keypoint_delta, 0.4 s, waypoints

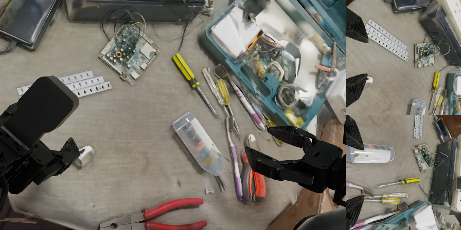R 475 625 193, -46 74 49, 81 12 58, 80. L 89 629 170, 44 75 49, 78 -5 -63, 58. Camera 733, 41 86 30, 90 -43 0

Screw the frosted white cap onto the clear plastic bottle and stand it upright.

R429519514500510472492516481 L575511510462541418469545439
